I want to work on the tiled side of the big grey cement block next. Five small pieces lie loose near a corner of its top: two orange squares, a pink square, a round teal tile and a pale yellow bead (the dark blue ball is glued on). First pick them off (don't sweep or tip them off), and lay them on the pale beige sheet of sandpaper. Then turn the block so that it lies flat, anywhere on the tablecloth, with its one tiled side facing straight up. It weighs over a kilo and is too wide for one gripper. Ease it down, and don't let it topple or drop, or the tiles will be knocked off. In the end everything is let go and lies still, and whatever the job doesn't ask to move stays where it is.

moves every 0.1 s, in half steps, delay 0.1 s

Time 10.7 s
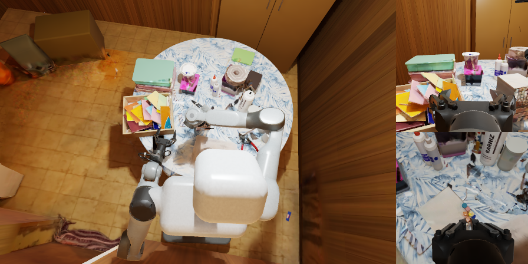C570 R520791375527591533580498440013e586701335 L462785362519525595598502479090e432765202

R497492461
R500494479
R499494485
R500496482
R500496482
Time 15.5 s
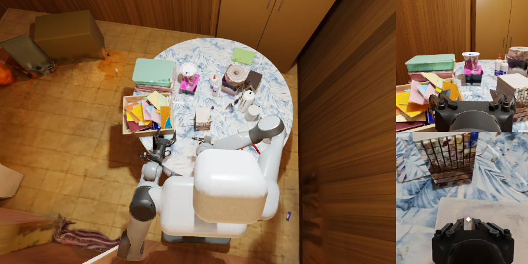C570 R519825346507591541599498489021e592714331 L462785362519525595598502479090e432765202

R501496502
R502496504
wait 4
R501498502500498500500e500496500
R500490513499494498500e504486500
R500478530499488498500e512472501
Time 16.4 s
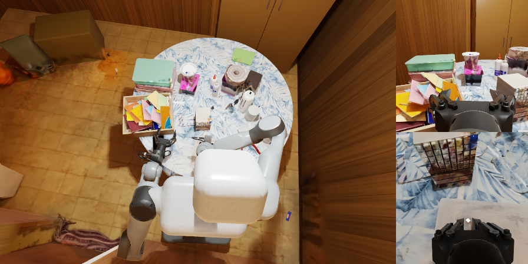C570 R520825347507591541599498489021e593714331 L462785362519525595598502479090e432765202

R502464546499482498500e520458499
R506452558499480498500e527446495
R505442561496478497500e530440493
R506434558496476497500e530434489
R507426555495474498500e533432485
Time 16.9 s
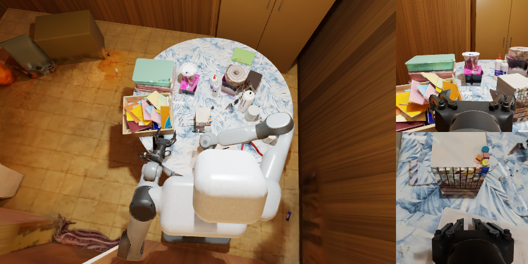C570 R520815356501593537599495510021e598702330 L462785362519525595598502479090e432765202

R508424545493474499500e535432481
R510420540494478501500e533434478
R511424528492480502500e531438477
R509428522492482502500e526446477
R511438517494484501500e523458479
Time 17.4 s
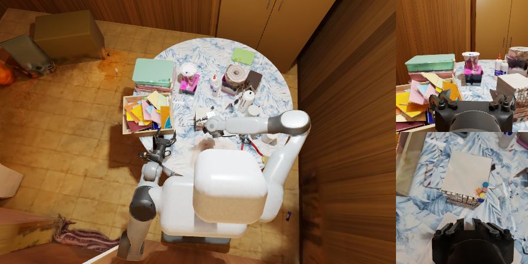C570 R522797363494596528594496534021e605687326 L462785362519525595598502479090e432765202

R508452511496488502500e517470484
R504470507498494501500e510482490
R501486506e503492496
R499496503
hold
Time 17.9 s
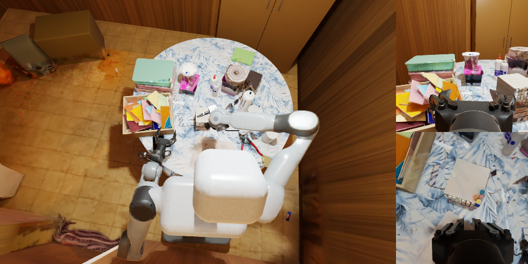C570 R523789364491597524591498541021e609681323 L462785362519525595598502479090e432765202

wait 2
R507504530
R511508560
R511508551
R507510535
R505514531e481490508
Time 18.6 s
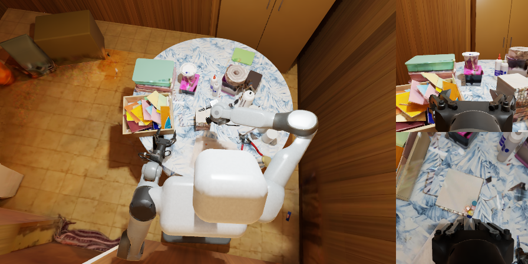C570 R525789373491596525591498541021e608682323 L462785362519525595598502479090e432765202

R505518527e480486509
R505518513
R500516504
R500516500
R501514497
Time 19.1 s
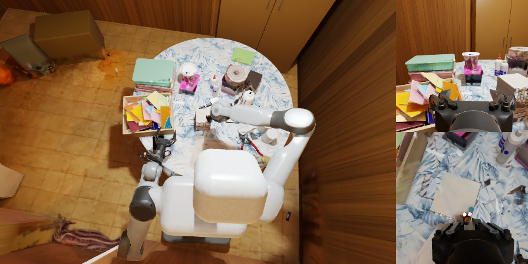C570 R526792377491596525591498541021e605680325 L462785362519525595598502479090e432765202

R499512498e486484503
R499508498e484478504
R503504501
R500504500500500500494
R499502498500500500494
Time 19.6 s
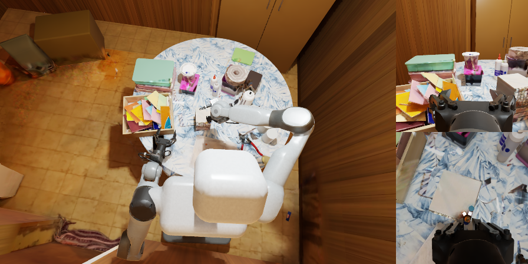C570 R526794377491597525591498541020e604679325 L462785362519525595598502479090e432765202

R499502498500500500490
R499502498500500500491
R499502498500500500493
R499502498500500500494
R499502498500500500495
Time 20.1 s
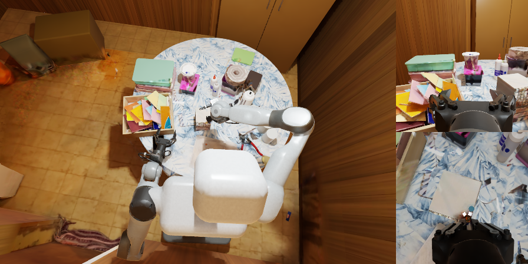C570 R526794377491596525591498540012e604678325 L462785362519525595598502479090e432765202

R499502498500500500495
R501492497500500500504
R503484494
R503474496
R503470501e495466491
R501456486e502456483
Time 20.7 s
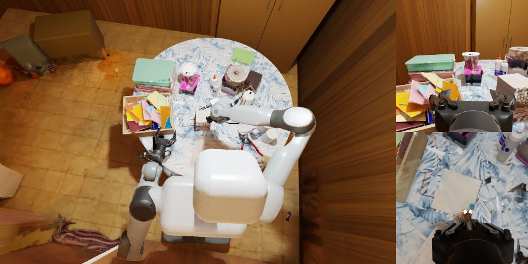C570 R526792376491597524591498540012e604676324 L462785362519525595598502479090e432765202

R505444466
R503440455
R503438455
R501460477
R498480496
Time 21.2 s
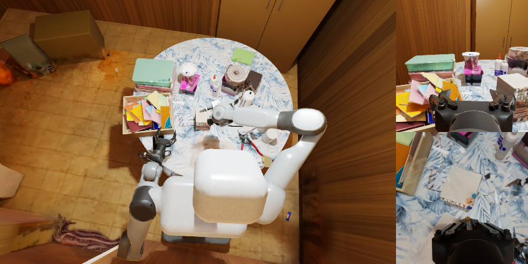C570 R526780366492597524591498541012e607667319 L462785362519525595598502479090e432765202

R500494504
R500496504
R500496504
R500496504
R501496502
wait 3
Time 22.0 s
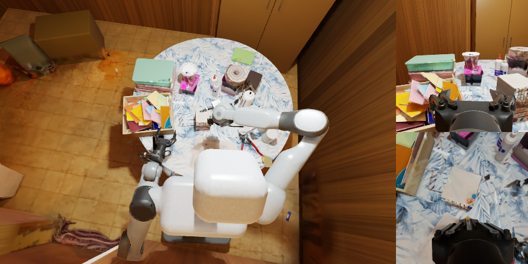C570 R526779366491596525591498540012e608668318 L462785362519525595598502479090e432765202

hold
R498508501e498508505
R496532502500506500500e497528515
R495564498503514501500e496556527
R492594489503520501500e495584534
R490614469499524503500e494608535
R492626450496528502500e494622531
R497630434495532503500e493632522
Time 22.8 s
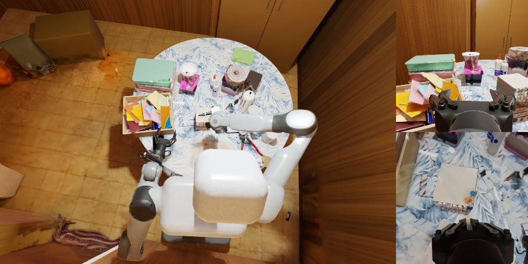C570 R526796367495595531597498523012e607684324 L462785362519525595598502479090e432765202

R498626420492532502500e493632513
R502616410491532500500e494624501
R502598410491530500500e493608495
R500576419491522500500e495584491
R499546446493512499500e496554493
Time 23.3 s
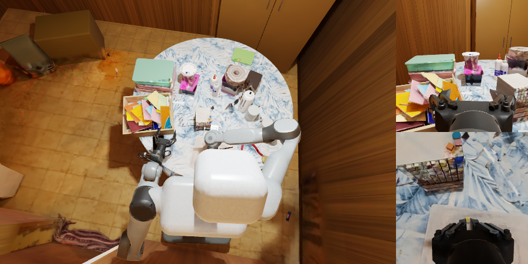C570 R527822350504596528600498493012e606710326 L462785362519525595598502479090e432765202

R497520472496504500500e498524496
R495506491
R496502497
R496502497
R496502497
R496502497
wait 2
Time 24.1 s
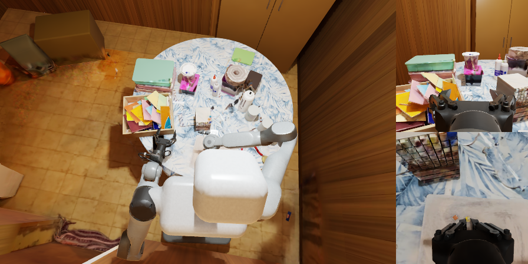C570 R527826346505597526599498489012e606717325 L462785362519525595598502479090e432765202

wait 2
R500514500
R500526500
R504528498
R504522498
R504512498500500500514
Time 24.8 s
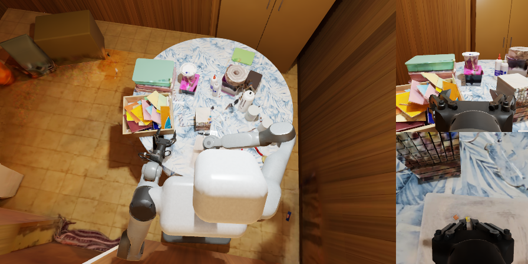C570 R527829346505597526599498489012e605718325 L462785362519525595598502479090e432765202

R502506499500500500507
R504502498
hold
hold
hold
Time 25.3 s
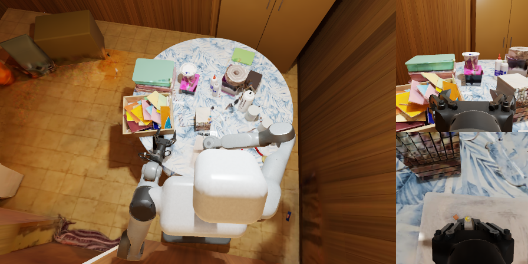C570 R527830345504596526599498490019e605719325 L462785362519525595598502479090e432765202

R503490501
R503476501
R501468502
R498466505
R500478504
R500490504
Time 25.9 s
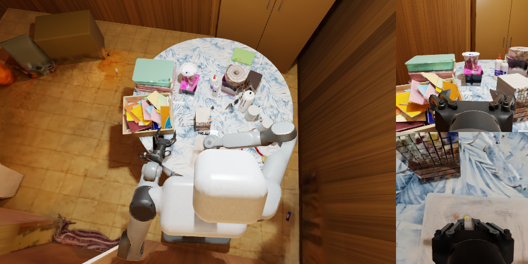C570 R527826345504597526599498489019e606717325 L462785362519525595598502479090e432765202

R501496502
R501496502
R501496502
R501496502
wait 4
R500486518504506498500e490490507
R499448557511524494500e471464522
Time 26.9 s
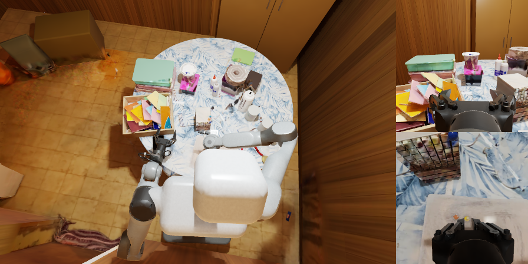C570 R527824346505596526599498488019e605714325 L462785362519525595598502479090e432765202

R493398599519542492500e445432538
R482358611523552492500e429404542
R475346593522554495500e424394536
R468362560517546498500e430404526
R472406533511528499500e450434513
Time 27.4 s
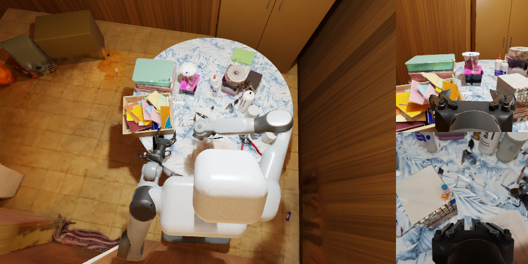C570 R526798363524592531585496448019e594699332 L462785362519525595598502479090e432765202

R483458516506510499500e476470506
R494490506
hold
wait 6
R495504530
R491506559
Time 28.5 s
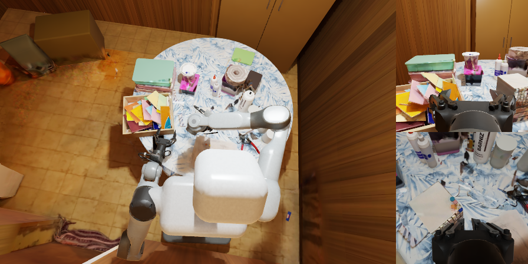C570 R523789367527591533581497441019e588692334 L462785362519525595598502479090e432765202

R491506548e497538504
R490510532e501546502
R490518528
R496518522
R494518510
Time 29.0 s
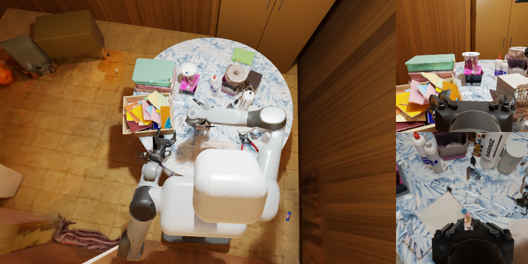C570 R522791378527590533580497441019e586698335 L462785362519525595598502479090e432765202

R495518498
R497516499e504528498
R499512498e505526497
R497512495
R501506497
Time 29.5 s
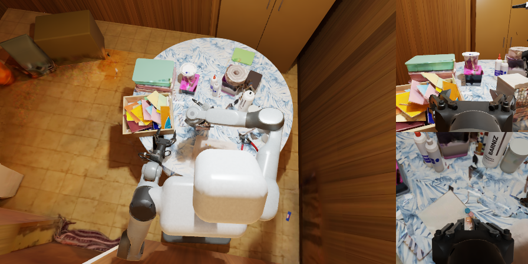C570 R521794379527590533581497441019e586702335 L462785362519525595598502479090e432765202

R502504499
R500504500500500500494
R500504500498500501494
R501502497498500501491
R501502497501500502493
